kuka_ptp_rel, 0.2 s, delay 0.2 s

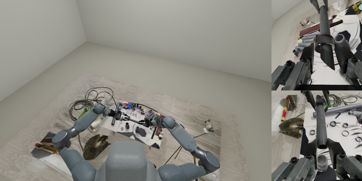R joints -17 24 -17 111 52 -35 -40, 464 -84 199, 28 77 -57, 94 -35 0, 19. L joints -7 -41 47 -80 -39 -24 62, 506 19 195, -7 -91 -42, -81 30 -51, 33. Camera -88 -18 1243, 68 -3 -74, 0 -100 3

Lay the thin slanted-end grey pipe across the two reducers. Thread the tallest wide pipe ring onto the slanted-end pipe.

R: GRIP(0.0)
L: PTP_REL {A1 0.38, A2 -0.89, A3 0.01, A4 -1.55, A5 1.06, A6 1.63, A7 -1.73}
L: GRIP(0.0)
